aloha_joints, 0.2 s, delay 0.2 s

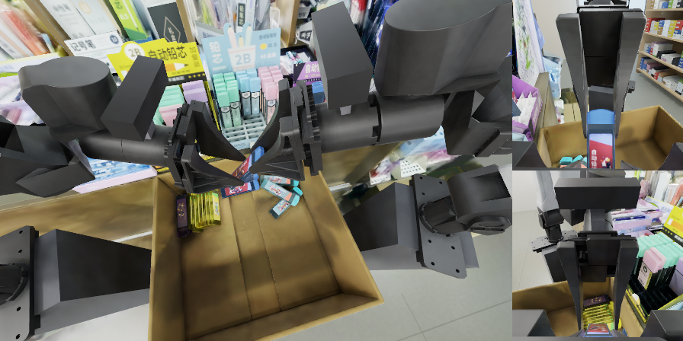R joints 4 66 33 14 -10 -3, 104 -51 280, 16 93 -34, 98 -18 -1, 28. L joints 6 95 37 44 38 8, 110 -18 246, -18 -97 -18, -98 18 0, 44. Camera -42 -28 519, 48 -7 -88, -14 -99 0
[0.106, 1.656, 0.651, 0.776, 0.656, 0.136, 0.59, 0.074, 1.159, 0.568, 0.243, -0.178, -0.055, 0.37]

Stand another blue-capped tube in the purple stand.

[0.116, 1.572, 0.621, 0.625, 0.615, 0.197, 0.60, 0.082, 1.042, 0.610, 0.045, -0.124, -0.026, 0.23]
